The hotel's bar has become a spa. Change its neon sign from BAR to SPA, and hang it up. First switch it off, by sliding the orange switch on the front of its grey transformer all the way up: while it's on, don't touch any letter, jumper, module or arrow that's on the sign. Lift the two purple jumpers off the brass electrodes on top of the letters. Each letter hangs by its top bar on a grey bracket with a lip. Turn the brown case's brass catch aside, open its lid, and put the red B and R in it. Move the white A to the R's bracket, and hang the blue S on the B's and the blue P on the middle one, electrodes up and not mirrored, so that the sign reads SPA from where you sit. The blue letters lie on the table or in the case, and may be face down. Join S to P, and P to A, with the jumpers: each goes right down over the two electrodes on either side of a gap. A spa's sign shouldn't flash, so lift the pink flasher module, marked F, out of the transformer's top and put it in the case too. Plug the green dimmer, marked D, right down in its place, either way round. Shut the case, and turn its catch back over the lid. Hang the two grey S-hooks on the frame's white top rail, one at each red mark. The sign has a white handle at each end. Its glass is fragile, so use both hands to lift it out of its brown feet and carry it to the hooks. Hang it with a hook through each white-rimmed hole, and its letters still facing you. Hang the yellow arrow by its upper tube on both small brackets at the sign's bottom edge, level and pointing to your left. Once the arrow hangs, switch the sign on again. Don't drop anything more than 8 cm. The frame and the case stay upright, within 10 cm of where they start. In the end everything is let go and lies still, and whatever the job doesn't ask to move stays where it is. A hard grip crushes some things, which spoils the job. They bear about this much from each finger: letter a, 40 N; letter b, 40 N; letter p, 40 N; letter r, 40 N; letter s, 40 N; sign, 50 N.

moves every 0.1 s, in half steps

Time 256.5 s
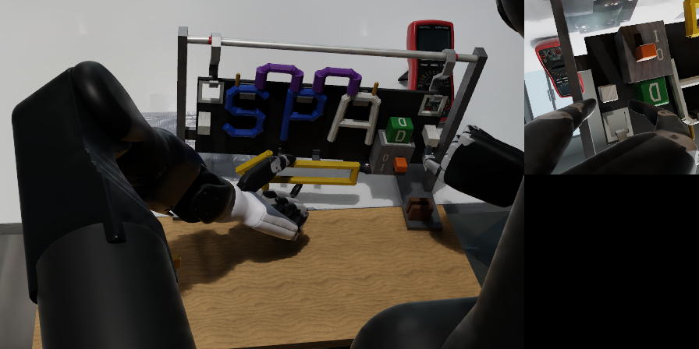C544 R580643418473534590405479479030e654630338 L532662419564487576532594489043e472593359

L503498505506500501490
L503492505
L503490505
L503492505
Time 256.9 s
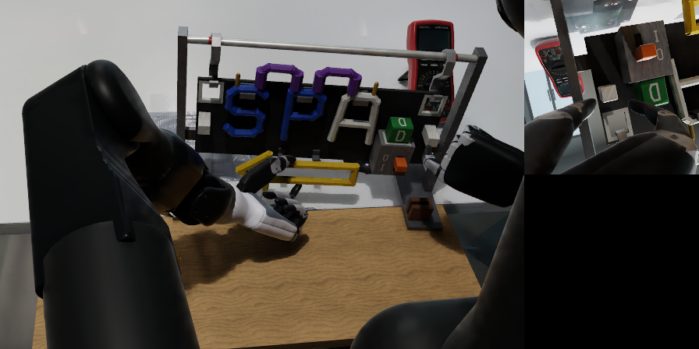C544 R580643418473534590405479479031e654630338 L532662420564486576531595491043e474593360

L503492505
L502494502
L502496502
hold
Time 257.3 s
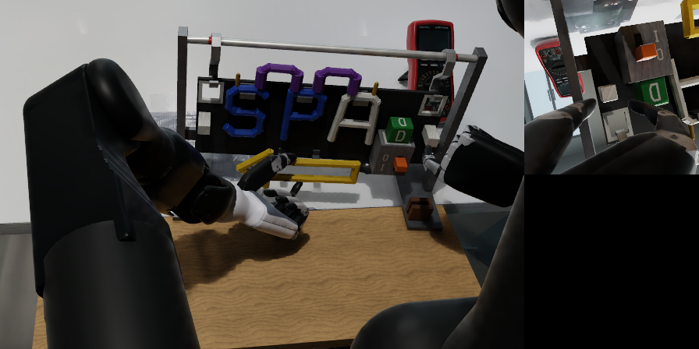C544 R580643418473534590405479479031e654630338 L532662420564485576532595492043e474593360

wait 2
L499500506502500502490
L500500512506500503490
L501500510
L499504510
L498506512498500502490e516500504
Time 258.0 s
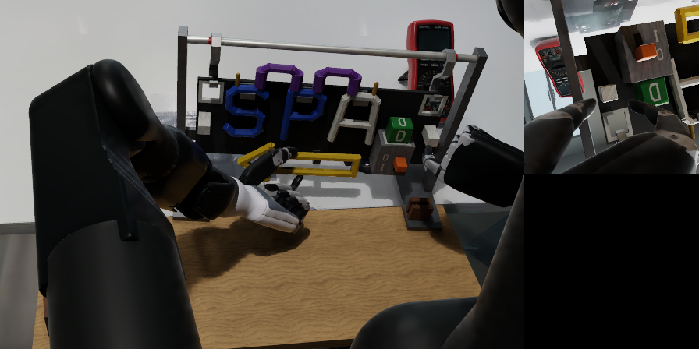C544 R580643418473534590405479479031e654630338 L532661423563484576531595494043e476593360

L498508512e516500504
L501508508
L500500514
L498502514
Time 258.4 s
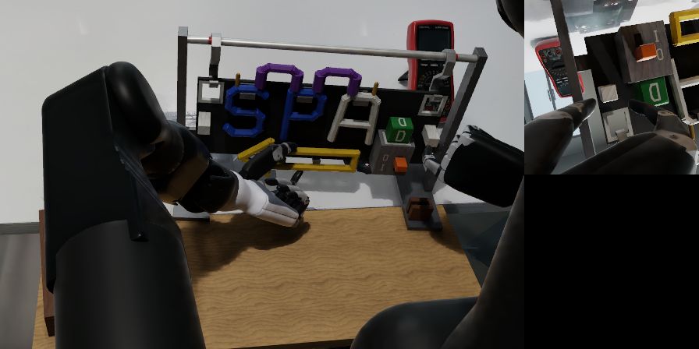C544 R580643418473534590405479479031e654630338 L532661426563484576531595494043e478594361

L499506508
L500510502
L498516498
L499520496
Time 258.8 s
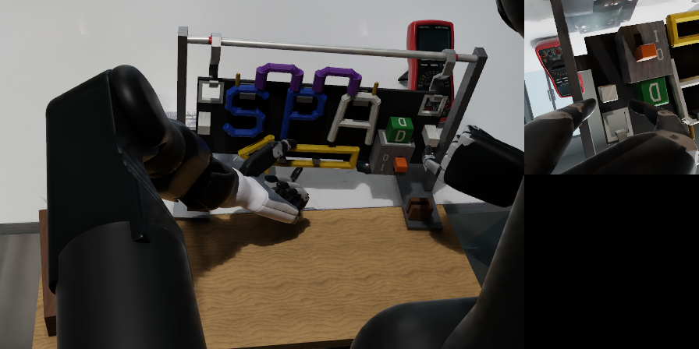C544 R580643418473534590405479479031e654630338 L532661427563483576531595495043e478595361

L499522496
L501516496
L499512496
L499508496
